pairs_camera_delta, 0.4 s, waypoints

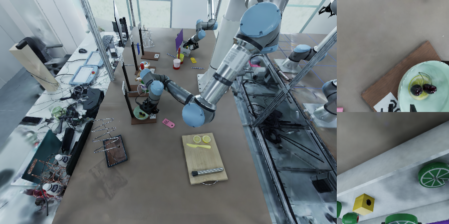R 202 -803 1752, -47 -1 88, -76 52 -40, 43. L -143 0 1094, -26 47 84, -82 -57 7, 25. Camera 996, 2 -59 -80

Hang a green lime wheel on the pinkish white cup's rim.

R: position x=+17 y=-38 z=-80 rotation rx=+0.1 ry=-0.1 rz=-0.1 grip=-40 | L: position x=+0 y=+0 z=+0 grip=+1
